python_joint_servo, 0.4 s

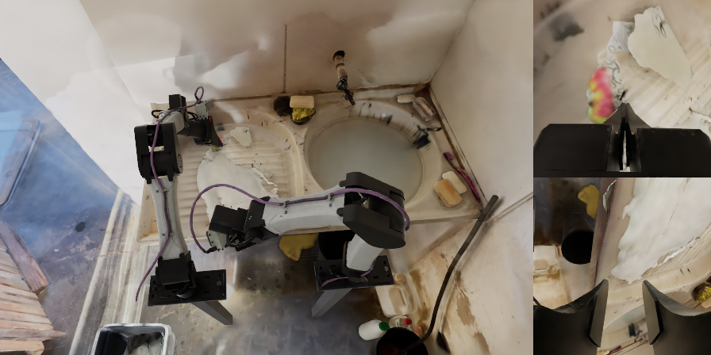R joints 74 92 53 -36 20 -37, 154 25 55, 39 14 -91, 87 28 42, 42. L joints 3 148 110 -31 44 14, 519 146 -35, 30 -68 -67, -42 -72 55, 0. Camera -184 13 894, 50 -3 -86, -8 -100 -2
right.servo_j([1.294, 1.602, 0.920, -0.624, 0.346, -0.639])
right.gripper.move(0.042)
left.servo_j([0.059, 2.575, 1.917, -0.548, 0.772, 0.236])
left.gripper.move(0.000)

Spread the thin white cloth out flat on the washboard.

right.servo_j([1.102, 1.571, 1.086, -0.691, 0.332, -0.528])
left.servo_j([0.058, 2.574, 1.909, -0.529, 0.741, 0.225])
